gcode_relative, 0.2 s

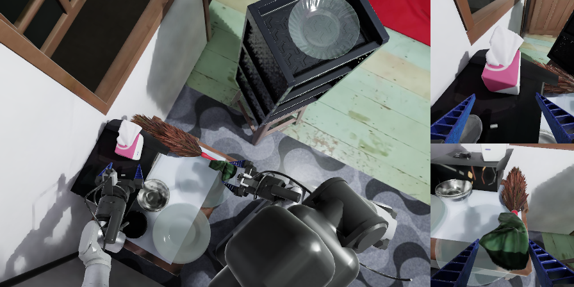R 256 -110 103, 81 40 -43, 46 -89 5, 78. L 533 156 190, 59 -63 -50, -73 -69 0, 102. Camera 231 -25 1362, 11 -10 -99, -68 -73 0

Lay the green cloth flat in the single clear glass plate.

T1 G91 G1 X9.2 Y41.9 Z-23.8 A-0.6 B1.2 C3.4 S70.9
T2 G91 G1 X0.0 Y0.0 Z0.0 A0.0 B0.0 C0.0 S103.4
